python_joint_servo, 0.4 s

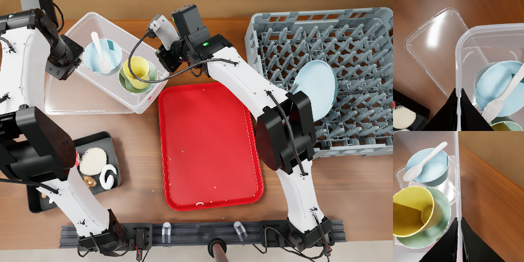R joints 31 136 118 -26 -20 -12, 507 129 156, 39 66 -65, 81 -58 -10, 5. L joints 13 122 112 -65 -7 -42, 462 376 163, 23 17 -96, 82 -56 10, 5. Camera 65 29 789, 30 -1 -95, -2 -100 0
right.servo_j([0.543, 2.376, 2.064, -0.447, -0.355, -0.210])
right.gripper.move(0.005)
left.servo_j([0.226, 2.124, 1.963, -1.132, -0.128, -0.740])
left.gripper.move(0.005)

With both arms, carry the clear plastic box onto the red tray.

right.servo_j([0.564, 2.044, 1.609, -0.271, -0.255, -0.104])
right.gripper.move(0.000)
left.servo_j([0.146, 1.981, 1.830, -1.116, -0.093, -0.672])
left.gripper.move(0.000)
